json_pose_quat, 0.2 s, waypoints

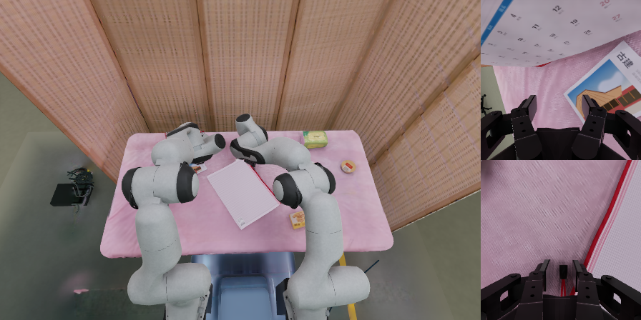R 651 -43 25, -14 -22 -97, -85 53 0, 28. L 631 326 82, 19 61 -77, -23 -73 -64, 57. Camera -92 34 1256, 52 0 -85, 2 -100 1
{"right": {"position": [0.651, -0.043, 0.025], "rotation": [0.116, 0.480, -0.867, 0.063], "gripper": 0.028}, "left": {"position": [0.631, 0.326, 0.082], "rotation": [0.336, -0.930, 0.141, -0.051], "gripper": 0.057}}

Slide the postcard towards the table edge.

{"right": {"rotation": [0.114, 0.481, -0.867, 0.066]}, "left": {"position": [0.630, 0.326, 0.082], "rotation": [0.337, -0.929, 0.141, -0.049]}}
